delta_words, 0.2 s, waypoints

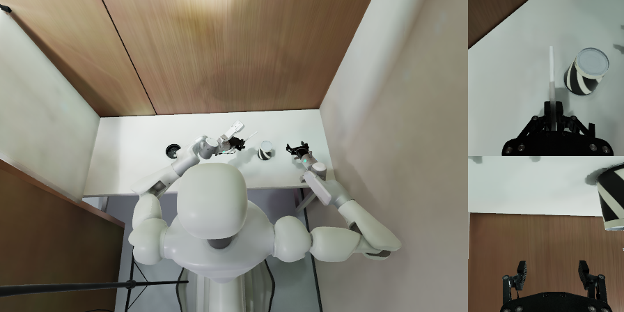R 311 1071 607, -17 53 83, -98 0 -20, 69. L 41 1087 637, 61 62 50, 64 -1 -77, 7. Camera 1230, 0 89 45, 100 0 0

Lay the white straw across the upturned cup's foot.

R right 0 tipaway 0 open 1 L right 13 down 2 away 2 tipaway 0 close 2
